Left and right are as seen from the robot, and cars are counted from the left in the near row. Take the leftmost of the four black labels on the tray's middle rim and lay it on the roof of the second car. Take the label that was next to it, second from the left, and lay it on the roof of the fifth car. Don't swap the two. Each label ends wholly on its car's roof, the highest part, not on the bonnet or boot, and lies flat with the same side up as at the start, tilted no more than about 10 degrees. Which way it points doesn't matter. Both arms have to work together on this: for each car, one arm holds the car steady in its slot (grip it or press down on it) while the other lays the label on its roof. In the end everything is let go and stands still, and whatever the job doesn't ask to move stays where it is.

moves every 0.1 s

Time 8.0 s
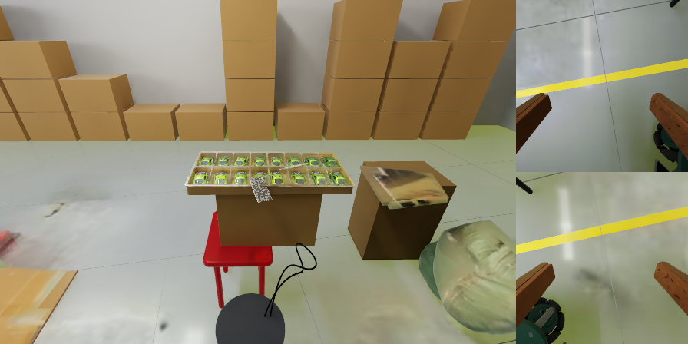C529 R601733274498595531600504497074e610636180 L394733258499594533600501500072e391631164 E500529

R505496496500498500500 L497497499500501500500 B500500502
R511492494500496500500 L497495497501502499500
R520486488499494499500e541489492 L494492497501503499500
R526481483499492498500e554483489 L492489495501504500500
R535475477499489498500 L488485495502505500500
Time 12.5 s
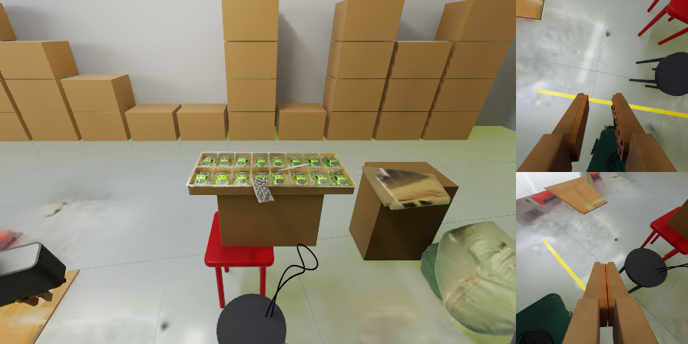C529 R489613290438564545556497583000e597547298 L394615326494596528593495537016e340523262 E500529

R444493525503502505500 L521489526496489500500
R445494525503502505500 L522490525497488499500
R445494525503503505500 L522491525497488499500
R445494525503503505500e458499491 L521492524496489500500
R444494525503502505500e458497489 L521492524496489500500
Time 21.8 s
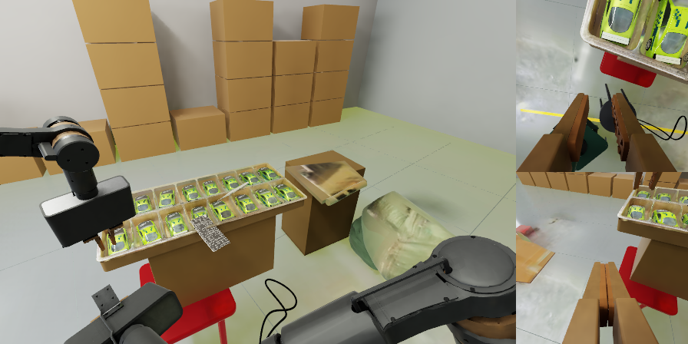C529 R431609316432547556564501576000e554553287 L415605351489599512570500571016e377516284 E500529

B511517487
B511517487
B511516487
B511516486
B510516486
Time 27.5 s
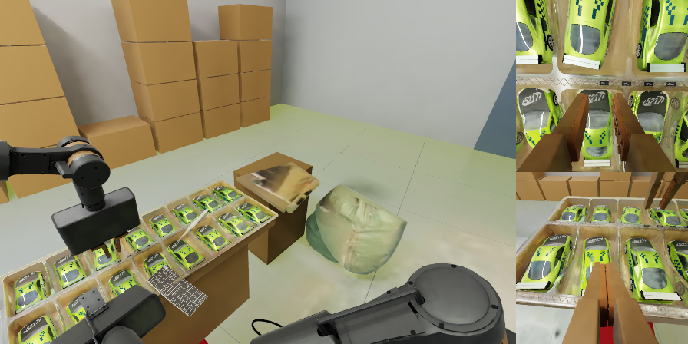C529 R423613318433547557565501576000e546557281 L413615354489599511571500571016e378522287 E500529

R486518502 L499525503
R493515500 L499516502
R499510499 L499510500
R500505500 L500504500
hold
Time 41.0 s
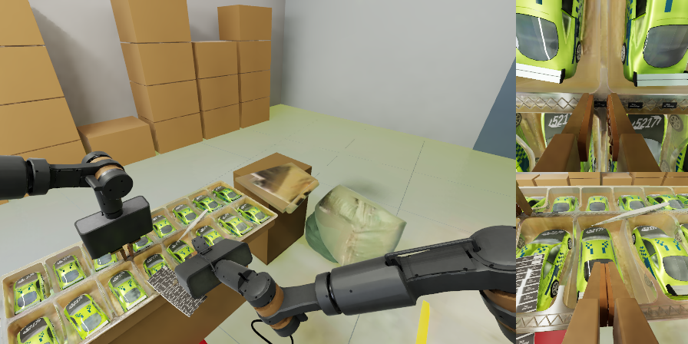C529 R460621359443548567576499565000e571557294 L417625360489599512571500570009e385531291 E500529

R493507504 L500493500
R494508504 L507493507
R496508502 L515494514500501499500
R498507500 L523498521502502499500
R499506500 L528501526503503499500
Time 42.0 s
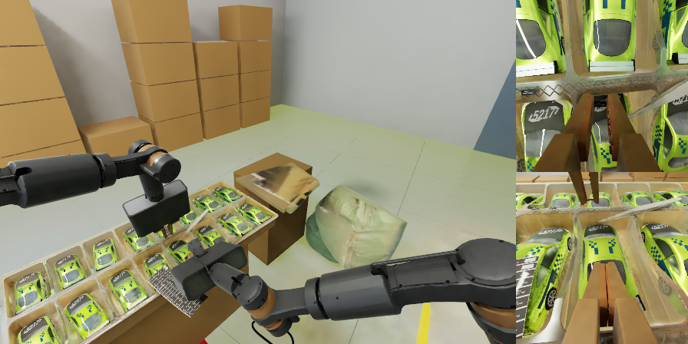C529 R457624361443547568577500564000e567560292 L440622376494597522577490563009e407539294 E500529

L530501476496503500500
L524500478495502501500
L520501482495501501500
L512504490
L505506496
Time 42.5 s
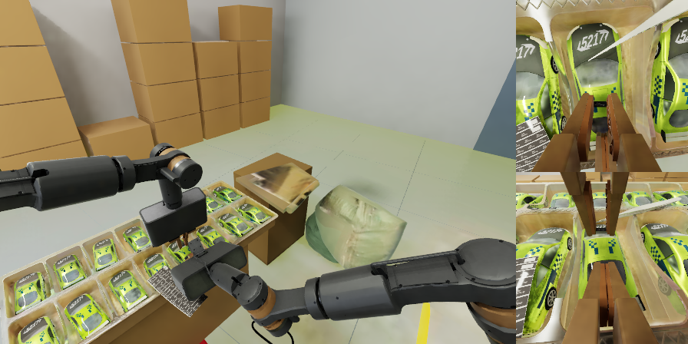C529 R457624361443547568577500564000e567560292 L451622367494599516579495562009e413538293 E500529

L502504498
L501502499
hold
hold
L501504501
L501507501
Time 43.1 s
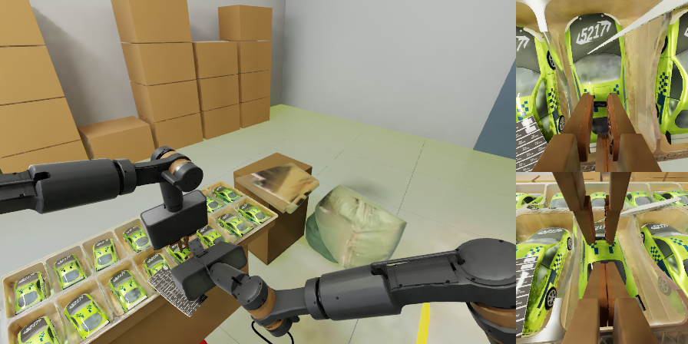C529 R457624361443547568577500564000e567560292 L451624367494599515578495562009e413539294 E500529

L501507500
L501506500
L501505500
L500504500
L500502500
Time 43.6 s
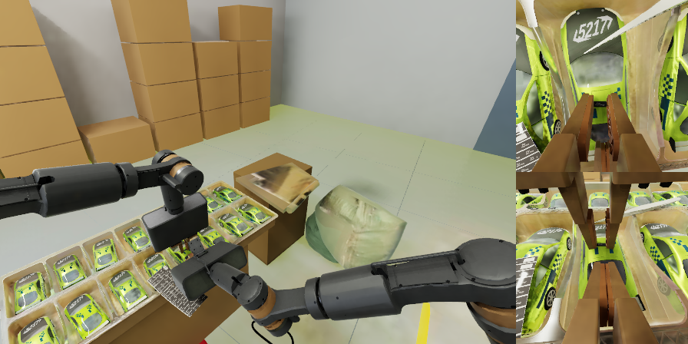C529 R457624361443547568577500564000e567560292 L452626367494599515578495562009e413540294 E500529

hold
L500502499499500500507
L500502499499500500507
hold
hold
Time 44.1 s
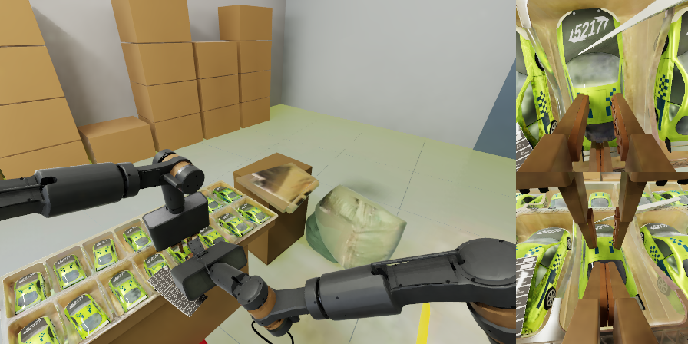C529 R457624361443547568577500564000e567560292 L452626367495599515578494563016e414541294 E500529

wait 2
L500499500
L500497500
L500494500
L500491500
L500495500
hold
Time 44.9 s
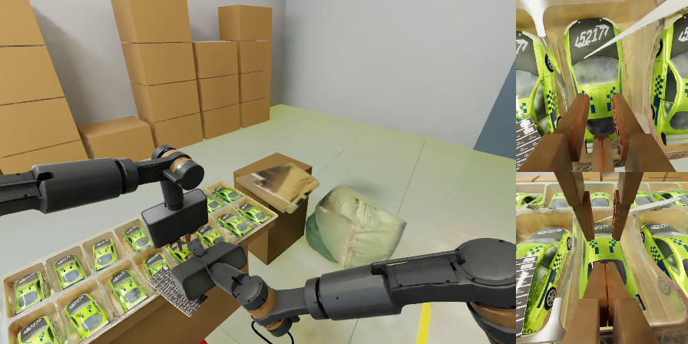C529 R457624361443547568577500564000e567559292 L451623367494599515578495562016e414539293 E500529

hold
hold
R500498500 L500495500
R500495500 L499489500
R500494500 L492485495
R500493500 L484484491
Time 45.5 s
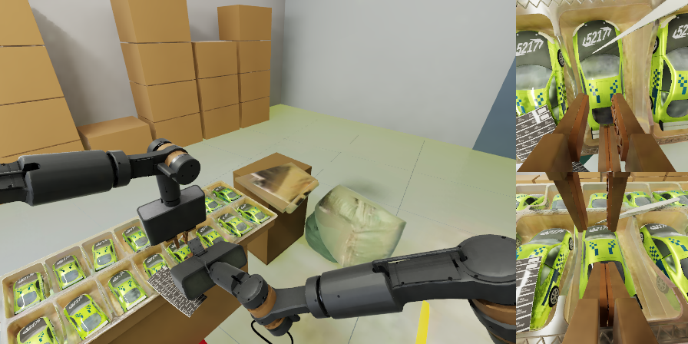C529 R457623360443547567576500564000e568558293 L450619365494599514579496562016e410535293 E500529

R502487498 L479485490
R504481496 L478488488
R510481490 L483491491
R516483484 L488493494
R514488486 L494497497
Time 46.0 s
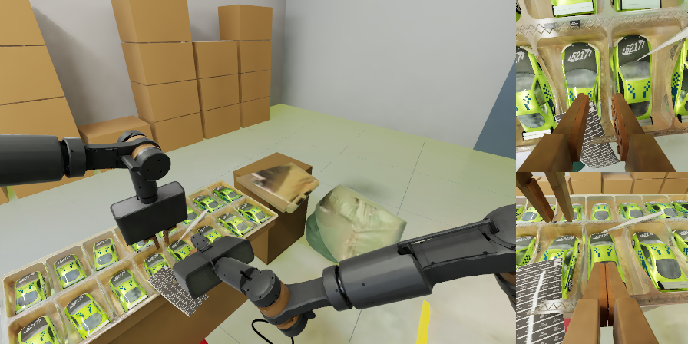C529 R462614354443547567576500565000e573549295 L441614360494599514578496562016e398527292 E500529

R511492490 L498500500
R506496496
hold
hold
hold
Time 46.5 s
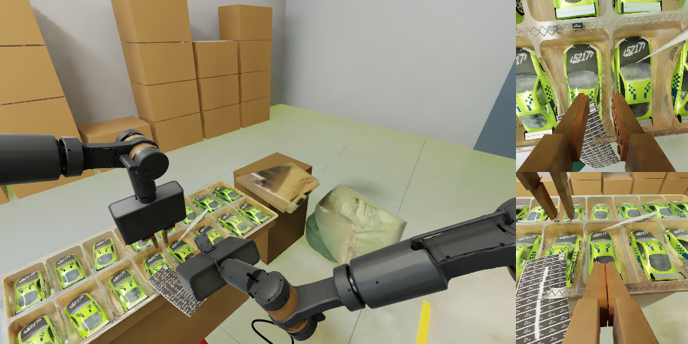C529 R464613352443548567576500565000e576547296 L441614360494599514578496562016e398527291 E500529

hold
hold
hold
hold
hold
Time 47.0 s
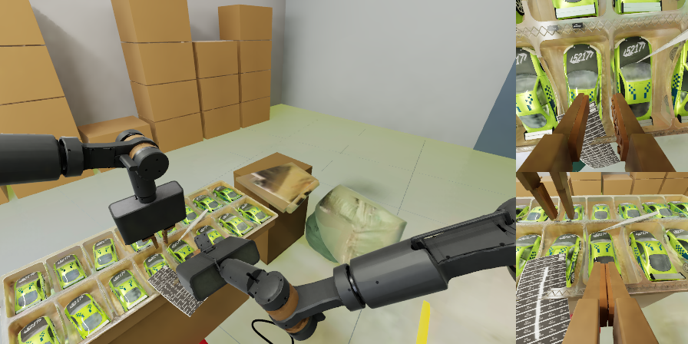C529 R464613352443548567576500565000e576547296 L441614360494599514578496562016e398527291 E500529

hold
hold
hold
hold
hold
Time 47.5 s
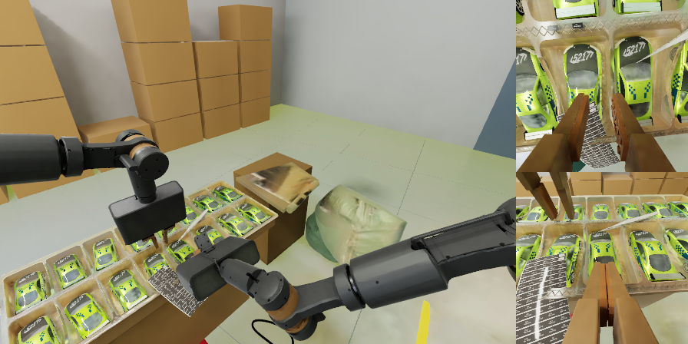C529 R464613352443548567576500565000e576547295 L441614360494599514578496562016e398527291 E500529

done
